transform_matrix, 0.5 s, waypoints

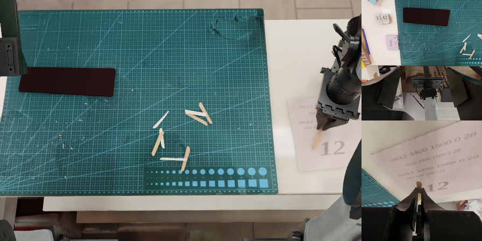R 269 -300 40, 1 0 -100, -30 -95 0, 6. L 273 275 306, 45 -1 -89, 1 -100 2, 87. Camera -6 -10 850, 33 1 -94, -1 -100 -1
right matrix: 0.953 -0.301 0.010 0.269 -0.301 -0.954 -0.002 -0.300 0.010 -0.001 -1.000 0.040; gripper: 0.006
left matrix: 0.891 0.013 0.454 0.273 0.019 -1.000 -0.008 0.275 0.454 0.016 -0.891 0.306; gripper: 0.087

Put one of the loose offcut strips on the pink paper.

right matrix: 0.956 -0.292 -0.008 0.267 -0.292 -0.957 0.007 -0.301 -0.010 -0.004 -1.000 0.026; gripper: 0.021
